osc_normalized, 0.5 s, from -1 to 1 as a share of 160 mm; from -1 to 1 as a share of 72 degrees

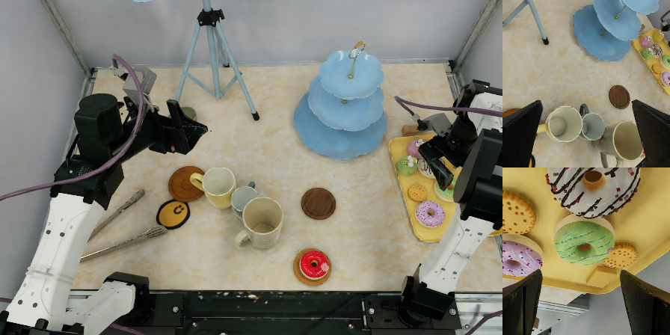R 312 -452 70, -5 -3 -100, 48 -88 0, 76. L 298 169 321, 74 -60 -31, -46 -79 41, 89. Camera -172 9 979, 49 4 -87, 1 -100 -4

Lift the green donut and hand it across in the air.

[0.000, 0.000, 0.000, 0.002, -0.001, -0.002, -0.68, 0.000, 0.000, 0.000, 0.000, 0.000, 0.000, -0.98]
